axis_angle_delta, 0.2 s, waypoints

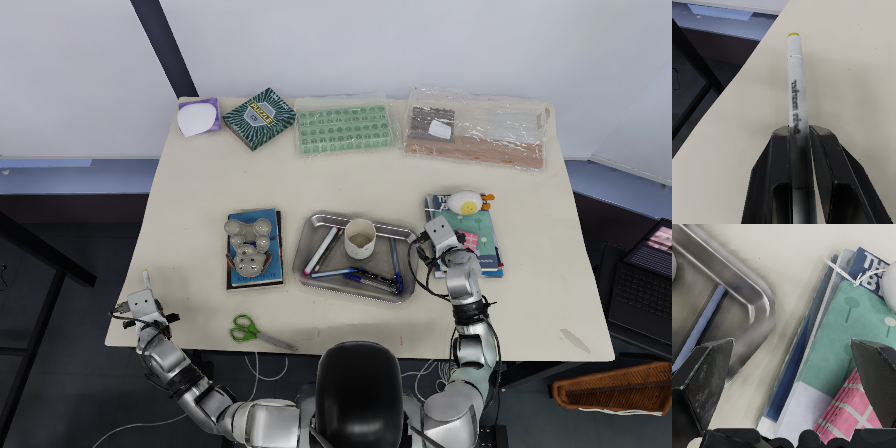R 418 -184 93, 69 19 -70, 44 -88 19, 74. L 267 483 59, 74 38 -56, 39 -91 -11, 12. Camera -29 23 1052, 45 3 -89, 2 -100 -2

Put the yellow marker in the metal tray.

right position: 0.2 -0.6 0.0; rotation: 0.24 -0.50 -0.83 7.2; gripper: 7.4
left position: 0.7 -3.3 2.2; rotation: -0.15 -0.61 -0.78 1.7; gripper: 0.7
